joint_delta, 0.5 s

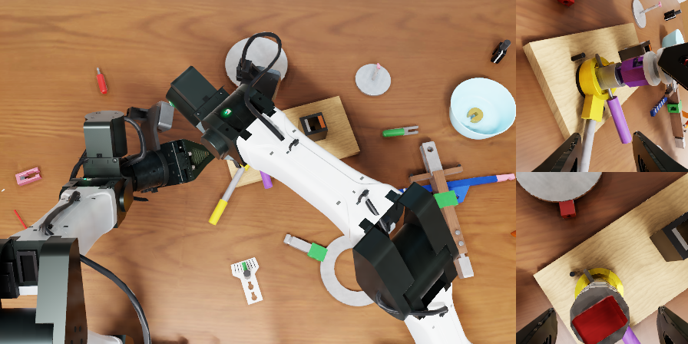R joints 48 126 110 -62 27 60, 384 44 126, 46 -17 -87, -29 -96 4, 58. L joints 0 95 38 6 50 -23, 347 128 96, 43 -76 -49, -17 -60 78, 31. Camera 35 35 898, 33 1 -94, 1 -100 0

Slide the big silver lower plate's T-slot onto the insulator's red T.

R487300385484406405501 L452604750348316524515
